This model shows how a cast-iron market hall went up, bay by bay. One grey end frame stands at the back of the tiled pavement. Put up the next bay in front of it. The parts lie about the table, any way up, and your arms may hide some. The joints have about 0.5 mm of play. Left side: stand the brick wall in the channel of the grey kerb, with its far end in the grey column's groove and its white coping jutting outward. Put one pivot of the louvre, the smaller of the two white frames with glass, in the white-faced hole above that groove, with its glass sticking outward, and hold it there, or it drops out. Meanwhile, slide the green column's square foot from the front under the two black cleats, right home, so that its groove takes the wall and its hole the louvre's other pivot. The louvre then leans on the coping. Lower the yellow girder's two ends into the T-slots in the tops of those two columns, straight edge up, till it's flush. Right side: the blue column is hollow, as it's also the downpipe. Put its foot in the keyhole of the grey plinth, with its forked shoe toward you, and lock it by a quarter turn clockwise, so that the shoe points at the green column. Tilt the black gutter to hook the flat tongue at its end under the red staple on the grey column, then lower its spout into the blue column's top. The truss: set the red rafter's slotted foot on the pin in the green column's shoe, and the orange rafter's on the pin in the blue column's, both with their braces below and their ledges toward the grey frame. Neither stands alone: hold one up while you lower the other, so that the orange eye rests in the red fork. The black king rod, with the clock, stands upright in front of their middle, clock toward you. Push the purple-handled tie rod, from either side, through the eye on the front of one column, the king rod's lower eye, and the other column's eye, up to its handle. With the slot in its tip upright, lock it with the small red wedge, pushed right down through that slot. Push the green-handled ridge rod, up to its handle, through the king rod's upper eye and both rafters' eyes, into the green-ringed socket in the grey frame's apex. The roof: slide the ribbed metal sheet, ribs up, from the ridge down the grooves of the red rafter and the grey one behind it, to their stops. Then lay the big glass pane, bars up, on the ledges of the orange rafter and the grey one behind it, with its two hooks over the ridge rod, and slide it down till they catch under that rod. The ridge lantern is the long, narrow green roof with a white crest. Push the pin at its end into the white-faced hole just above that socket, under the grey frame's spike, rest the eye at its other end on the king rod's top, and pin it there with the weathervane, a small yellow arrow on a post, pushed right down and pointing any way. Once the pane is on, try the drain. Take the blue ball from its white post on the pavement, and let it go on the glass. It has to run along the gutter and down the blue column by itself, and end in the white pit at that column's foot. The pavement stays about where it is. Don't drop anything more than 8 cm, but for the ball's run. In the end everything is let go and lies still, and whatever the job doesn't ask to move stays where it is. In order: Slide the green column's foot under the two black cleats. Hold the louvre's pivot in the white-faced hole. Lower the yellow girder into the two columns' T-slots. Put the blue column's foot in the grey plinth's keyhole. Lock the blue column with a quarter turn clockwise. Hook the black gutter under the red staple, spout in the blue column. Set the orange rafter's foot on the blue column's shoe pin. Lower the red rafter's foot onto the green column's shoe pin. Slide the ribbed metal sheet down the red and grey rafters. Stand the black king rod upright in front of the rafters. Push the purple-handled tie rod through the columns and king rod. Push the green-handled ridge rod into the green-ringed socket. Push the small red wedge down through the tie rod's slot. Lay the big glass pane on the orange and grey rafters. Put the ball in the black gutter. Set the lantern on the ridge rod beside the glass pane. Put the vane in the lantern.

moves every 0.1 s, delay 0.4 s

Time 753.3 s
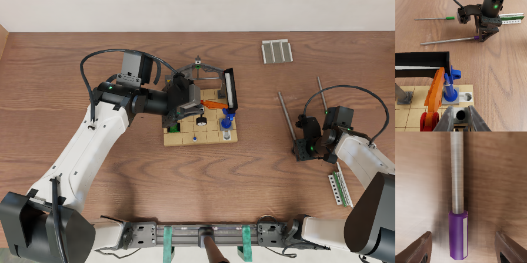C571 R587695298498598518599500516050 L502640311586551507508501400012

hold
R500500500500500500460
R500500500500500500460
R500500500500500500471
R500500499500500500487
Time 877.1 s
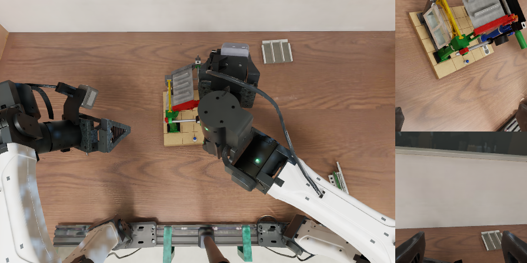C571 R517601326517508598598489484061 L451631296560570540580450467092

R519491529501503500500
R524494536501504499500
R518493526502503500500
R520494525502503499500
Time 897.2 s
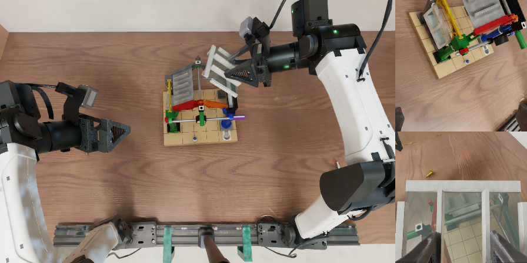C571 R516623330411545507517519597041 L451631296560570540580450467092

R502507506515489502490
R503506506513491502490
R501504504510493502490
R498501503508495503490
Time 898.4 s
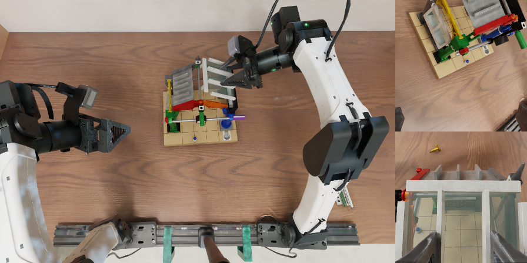C571 R515640335413549496496501600041 L451631296560570540580450467092

R497494496500499504490
R497494495500499504490
R496492495500499504490
R496491495500499504490
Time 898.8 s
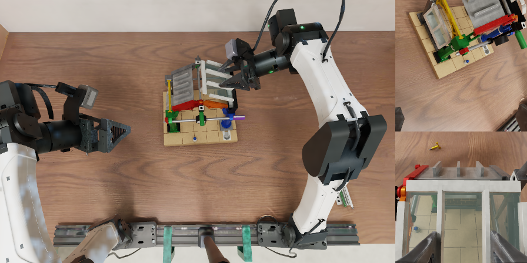C571 R515642335413550496495500600041 L451631296560570540580450467092

R497490495500499504490
R497490495500499504490
R497490495500499504490
R497490495500499504490
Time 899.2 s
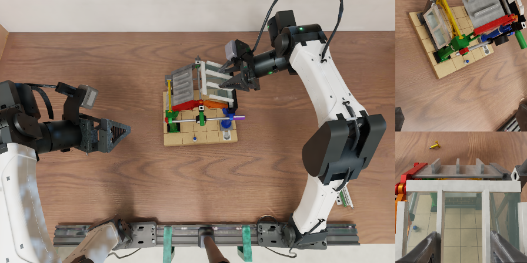C571 R515643335413550496495500600041 L451631296560570540580450467092

R497490495500499504490
R497490495500499504490
R497490495500499504490
R497490496501499504490
R497490496501499503490
R498491498502499502490
R500493499
R502494500
R502494500
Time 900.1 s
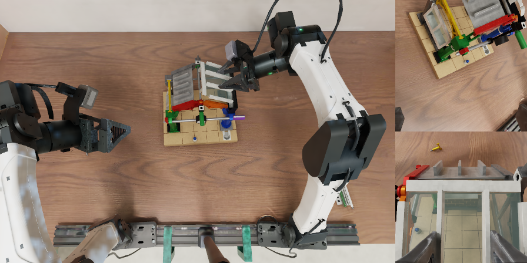C571 R514642334412547495495501600041 L451631296560570540580450467092

R502495501
R502495501
R502495501
R502495501
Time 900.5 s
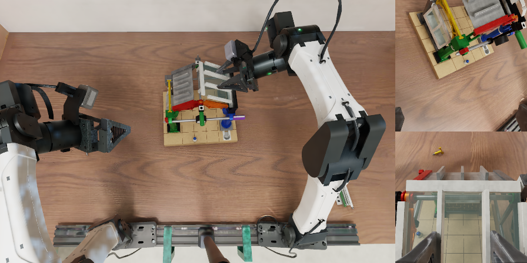C571 R513641334412546494494501600041 L451631296560570540580450467092

R502495501
R502495501
R502495501
R502496501
R502497502
R502498502
R502498502
R502498502
R502498502
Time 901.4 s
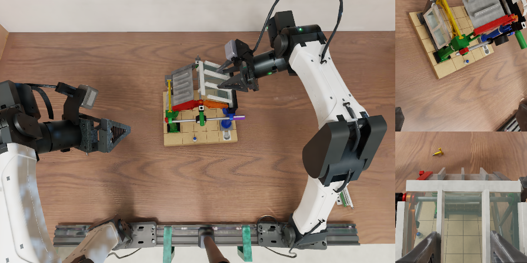C571 R513640334412546495494500600042 L451631296560570540580450467092

R502498502
R502498502
R502498502
R502498502
R502498502
R502496503
R501495503503500500490
R501497503502500500490
R502501501
R502501502
R502501501
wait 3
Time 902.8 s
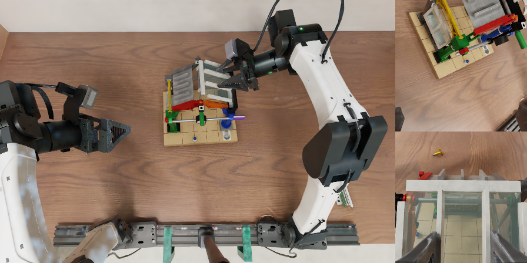C571 R513640334411546495494499600042 L451631296560570540580450467092

R502501501
R499504500499500500490
R497506500498500499490
R497508499
R497509499
R496510499
R496511498497500499490
R496511498496500499490
R495511498496500499490
R495512498496500499490
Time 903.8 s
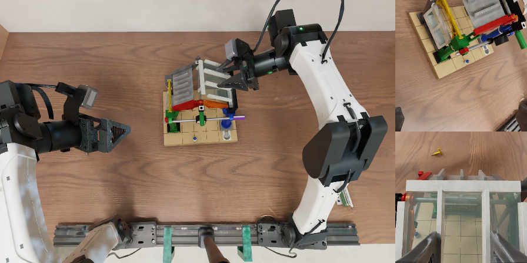C571 R513640334411546495494498600042 L451631296560570540580450467092

R495512498496500499490
R496512497496500499490
R496511498496500499490
R497510498496500499490
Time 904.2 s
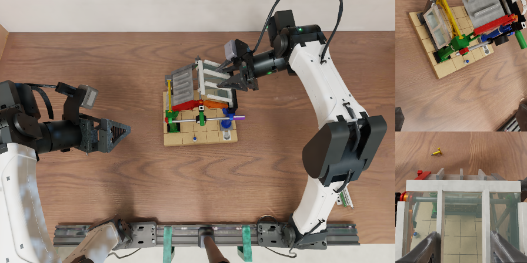C571 R513641334411546495493498600042 L451631296560570540580450467092

R496509498496500499490
R496509498496500499490
R496509498496500499490
R497509498496500499490
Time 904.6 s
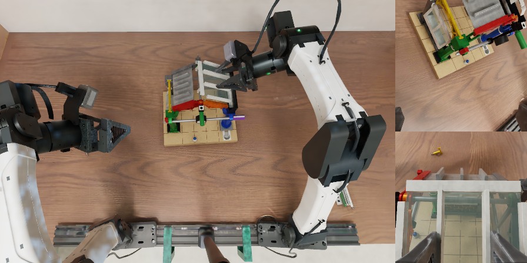C571 R512641334411546495493498600042 L451631296560570540580450467092

R497509498496501499490
R498509499497501499490
R498509498497501499490
R498506498
R498505498
R498504498
R498504498
R499504498
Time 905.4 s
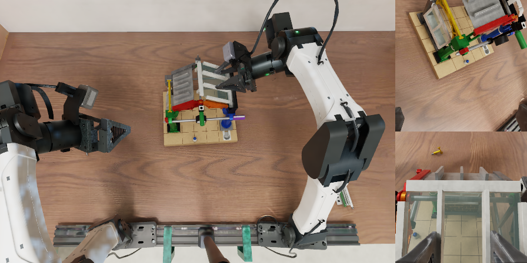C571 R512643334411546495494499600042 L451631296560570540580450467092

R499504498
R499504498
R499504498
R499504498
R499503499
R499502499
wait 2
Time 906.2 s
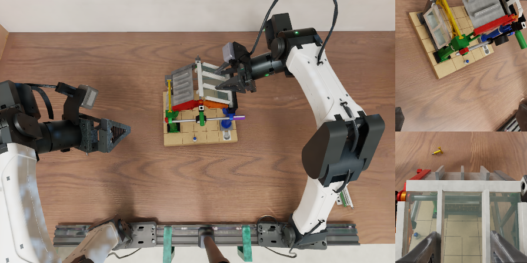C571 R512643334412546494494500600042 L451631296560570540580450467092

hold
hold
R499500501
hold
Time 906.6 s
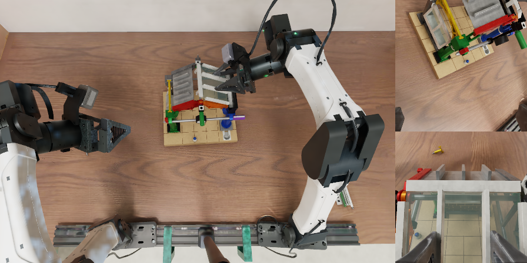C571 R512643333412547494494501600042 L451631296560570540580450467092

hold
R499500502501499500490
R499500502
R498501502
R498502502
R498503502
R498503502
R497504502
R498504502
R498504501
R498504501
R498504501
R498504501
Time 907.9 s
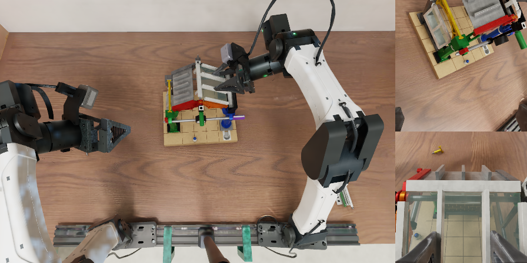C571 R511643333412547494494500600042 L451631296560570540580450467092

R499504501
R498504501
R499504501
R499504501
R499504501
R499504501
R499504501
R498504501
R499504501
R499504501
R499504501
R500504502
R500504503501500500490
R500504503
R500504503
R501504503
R501504503
R500504503
R500504503
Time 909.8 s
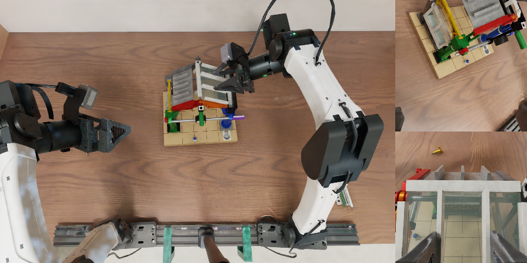C571 R511643334412547494494500600042 L451631296560570540580450467092

R501504503
R501504503
R500504503
R501504503
R501504503
R500504503
R501504503
R500504503
R500504503
R501504503
R501504503
R501505503
R501505503
R502505503
R502505503
R502505503500501500490
R502505503
R502505503
R502505503
R503504503
R503504503
R503504503
R503504503
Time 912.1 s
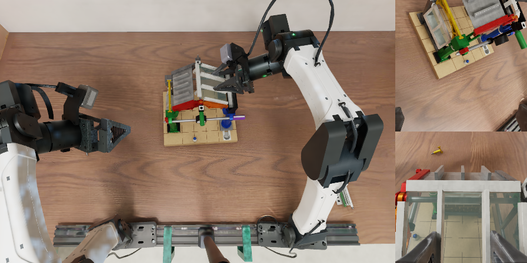C571 R511644334412546494494500600042 L451631296560570540580450467092

R503504503
R503503503
R503503503
R503503503
R503503503
R503503503
R503503502
R502502502
R502502502
R502502502
R502502502
R501502502
R501502502
R501502501
R501502501
R501502501
R501502501
R501502501
R502503501
R503503501
R503504500
R504504501
R505505501
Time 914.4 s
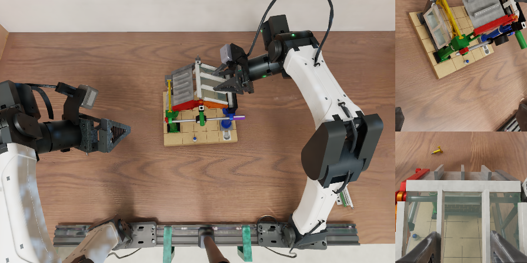C571 R511644334411546494494500600042 L451631296560570540580450467092

R506506501
R507506501
R508507501
R508507501
R508507501
R508507501
R507507501
R506506501
R505506501
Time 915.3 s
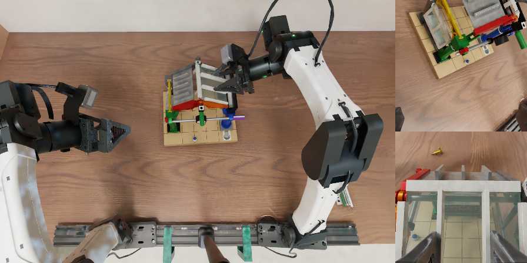C571 R511644334411545494493499600042 L451631296560570540580450467092

R505506501
R505506501
R506506501
R505506501
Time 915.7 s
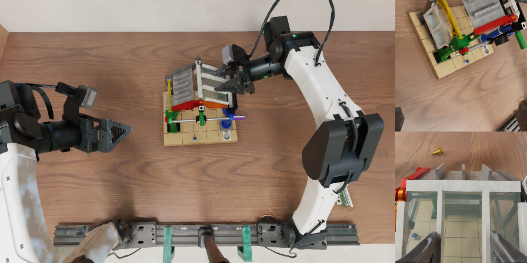C571 R512644334411545494493499600042 L451631296560570540580450467092

R505505501
R504505501
R504505501
R504505501
R504505501
R504505501
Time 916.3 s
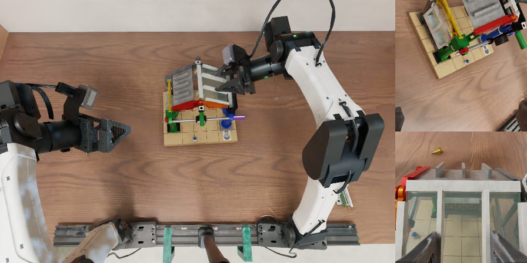C571 R512645334411545495493499600042 L451631296560570540580450467092

R503504501
R501503501
R501503501
R501502501
R500502501
R500502501
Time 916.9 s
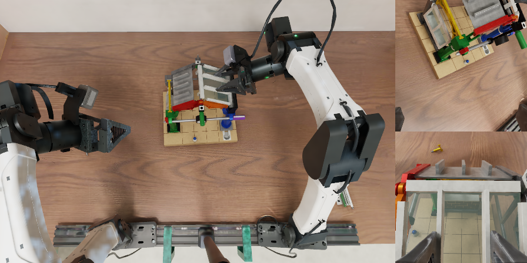C571 R513645334411546495493499600042 L451631296560570540580450467092

R500502501
R500502501
R500502501
R500502501
R500502501
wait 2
R500502501500500499532
R500502501500500499532
R500501501500500499526
R498495499
R497494498
R497494498
R496494499
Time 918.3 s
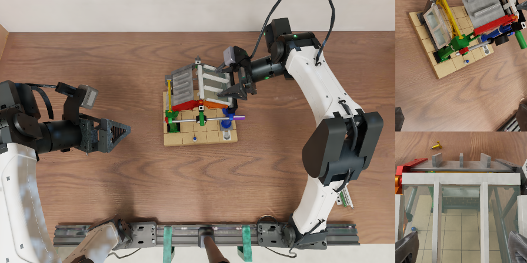C571 R514647334412547495494500600072 L451631296560570540580450467092

R496494499
R497494498
R497494498
R497494498
R496494499
R496494499
R496494498
R497494498
R497494498
R497494498
R496494499
R496494499
R501492499 L498510500499500500500
R504490498 L495521500497500499500
R509486500 L493534498495499498500
R511480501504499503500 L492542497493499498500
R512477502505498504500 L492546496492499498500
R506479501506498504500 L494533496494500498500
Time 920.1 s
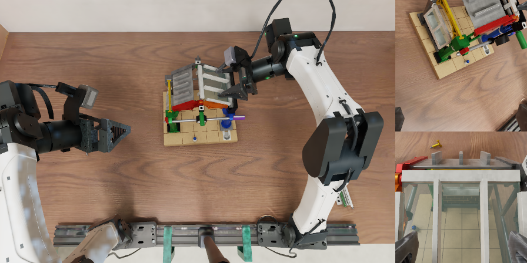C571 R515648334413548494494502600072 L451633296560570539580450467092

R506480500506498504500 L495533493494500498500
R508478496505498504500 L495537491495500499500
R512476496505499504500 L495545488493499498500
R508479499506499505500 L497533490494500498500
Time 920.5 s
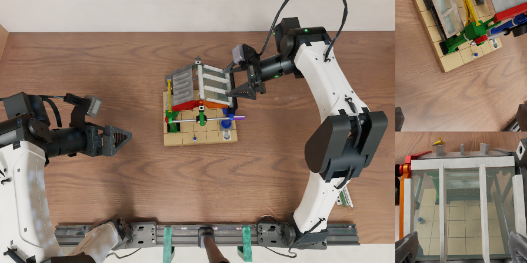C571 R521646334413549495495503600072 L449646295561571535579445472092

R512478498506501504500 L498532487494500498500
R518476497505504504500 L499536485494500498500
R525473496505506503500 L500543480493499497500
R518473494505505503500 L501532485494500498500
